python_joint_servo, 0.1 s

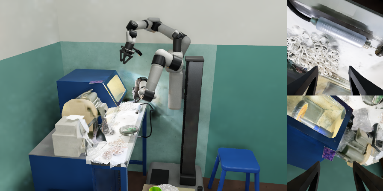R joints -112 24 -68 -98 -15 -53 -66, 345 119 461, 38 10 -92, -54 83 -14, 48. L joints -22 26 -73 -124 -78 10 -85, 299 -107 92, 22 -15 -96, -34 92 -22, 44. Camera -17 1792 834, 12 -93 -34, -99 -13 0
right.servo_j([-1.960, 0.411, -1.191, -1.702, -0.261, -0.922, -1.149])
right.gripper.move(0.048)
left.servo_j([-0.389, 0.461, -1.268, -2.160, -1.353, 0.172, -1.491])
left.gripper.move(0.044)

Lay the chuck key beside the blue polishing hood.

right.gripper.move(0.049)
left.servo_j([-0.379, 0.220, -1.278, -1.951, -1.339, 0.194, -1.466])
left.gripper.move(0.045)
